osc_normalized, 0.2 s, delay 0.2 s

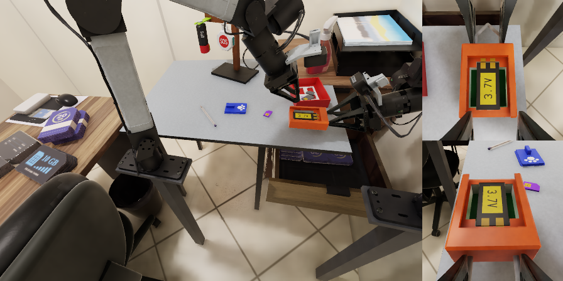R 221 -156 55, -3 91 -41, 100 3 0, 40. L 213 -46 132, 1 -59 -81, -100 -2 0, 34. Camera -241 4 438, 62 29 -73, 28 -95 -14

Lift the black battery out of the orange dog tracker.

[0.000, 0.000, 0.000, 0.000, 0.000, 0.000, 1.00, -0.006, -0.012, -0.060, 0.005, 0.003, 0.000, 0.30]
